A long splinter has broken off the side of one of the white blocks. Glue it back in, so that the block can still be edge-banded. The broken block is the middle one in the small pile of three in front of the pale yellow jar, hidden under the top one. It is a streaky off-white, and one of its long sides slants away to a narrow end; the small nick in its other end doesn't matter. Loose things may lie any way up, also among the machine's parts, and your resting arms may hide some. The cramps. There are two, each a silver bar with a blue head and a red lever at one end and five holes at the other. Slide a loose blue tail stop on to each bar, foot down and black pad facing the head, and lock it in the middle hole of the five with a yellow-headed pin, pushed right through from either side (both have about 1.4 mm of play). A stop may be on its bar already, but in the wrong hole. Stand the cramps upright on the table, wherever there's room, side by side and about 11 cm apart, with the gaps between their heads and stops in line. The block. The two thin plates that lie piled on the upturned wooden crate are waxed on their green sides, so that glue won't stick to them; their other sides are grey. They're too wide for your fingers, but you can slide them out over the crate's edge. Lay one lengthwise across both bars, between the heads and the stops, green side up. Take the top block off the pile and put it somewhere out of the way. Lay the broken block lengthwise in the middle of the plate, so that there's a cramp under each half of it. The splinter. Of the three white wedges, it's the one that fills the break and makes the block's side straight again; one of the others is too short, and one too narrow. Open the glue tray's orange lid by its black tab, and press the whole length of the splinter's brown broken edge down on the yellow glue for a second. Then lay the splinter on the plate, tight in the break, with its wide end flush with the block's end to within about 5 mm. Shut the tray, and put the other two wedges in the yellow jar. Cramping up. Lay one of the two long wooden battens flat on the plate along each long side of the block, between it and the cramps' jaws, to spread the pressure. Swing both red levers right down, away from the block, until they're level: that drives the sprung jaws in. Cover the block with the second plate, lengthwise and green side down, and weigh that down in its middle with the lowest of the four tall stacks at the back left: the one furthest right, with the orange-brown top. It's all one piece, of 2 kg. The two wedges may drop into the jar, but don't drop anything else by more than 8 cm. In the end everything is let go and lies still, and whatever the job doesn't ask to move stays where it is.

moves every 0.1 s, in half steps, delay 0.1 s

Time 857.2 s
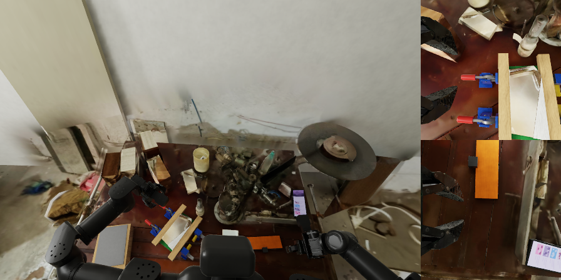C547 R603793332498598520600501506039e639693258 L432773390515597522445526421064e380705301

hold
hold
L491504495e498496495
L474508484499498502500e493488480
L446516469497496503500e487478461
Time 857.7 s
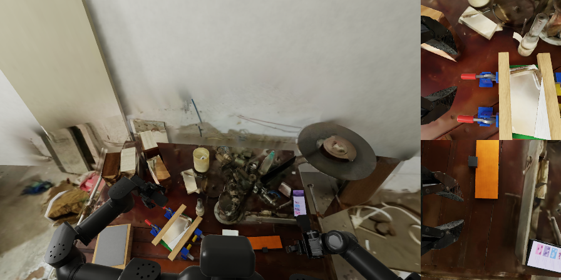C547 R603793332498598520600501506039e639693258 L431774389514597522445526421064e379704299

L422522451497496503500e484466441
L401524433496492505500e483456421
L388524411494490504500e487446405
L386524389493488502500e495438393
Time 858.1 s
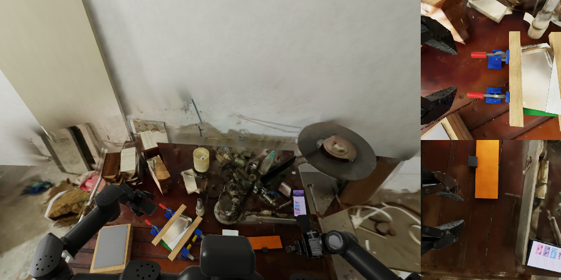C547 R603793332498598520600501506039e639693258 L415777379512597521447524419064e377697287

L387520370493484497500e506432383
L396510356494480493500e521430377
L408500348495478492500e536428377
L428488345497476490500e550430380
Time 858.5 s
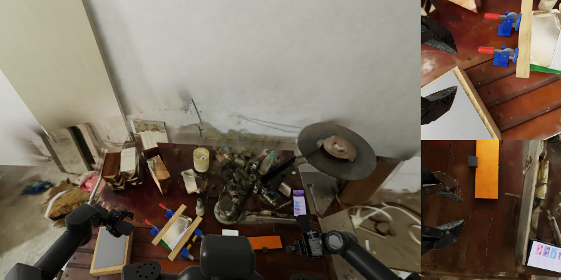C547 R603793332498598520600501506039e639693258 L394780353513597519457523413064e379684263

L448480350500472487500e562434387
L466472359503470486500e572440395
L480466373506470485500e578446407
L493462393509472486500e579454421
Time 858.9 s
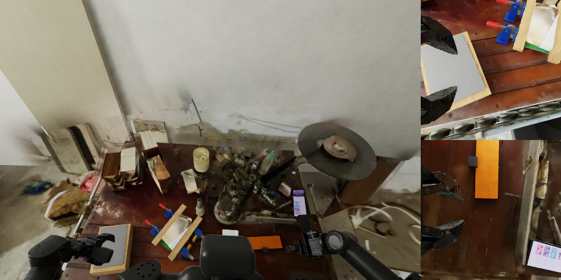C547 R603793332498598520600501506039e639693258 L384774325518595525477529407064e391671241

L501464413511476489500e573464436
L506468432510480491500e563472451
L507476453507484492500e549480467
L504486472504490495500e529488481
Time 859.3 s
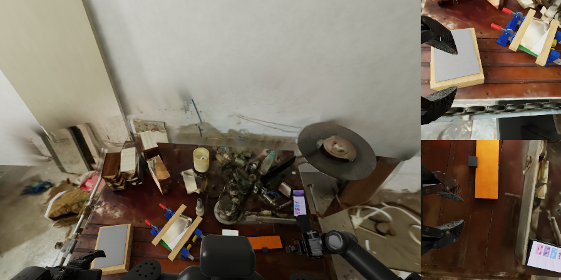C547 R603793332498598520600501506039e639693258 L384767309521591535494537407064e405664229

L502494488e512496492
hold
hold
hold
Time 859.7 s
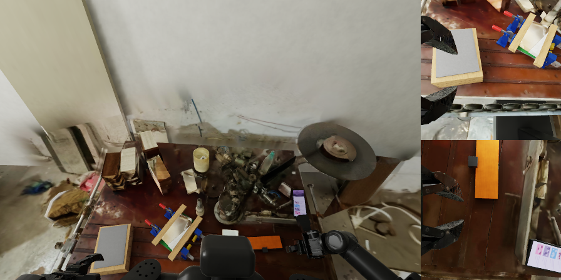C547 R603793332498598520600501506039e639693258 L385766307521591537497538408064e408663227

hold
L501506503e499500502
L499518508502494501500e497500503
L496536516506488500500e491500507
L496552516509484499500e487502512
L494564515510482502500e482502514
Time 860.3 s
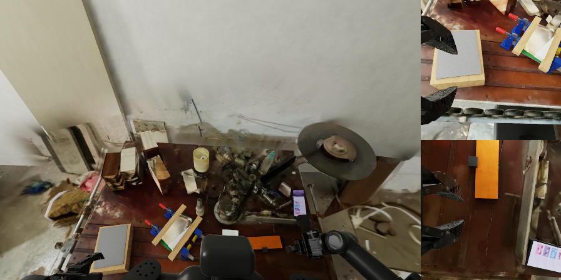C547 R603793332498598520600501506039e639693258 L383770310518589542503542409064e407663228

L493570512513482505500e481502516
L493570508515482506500e478504518
L493566502516482508500e478504519
L497558497517484511500e480504518
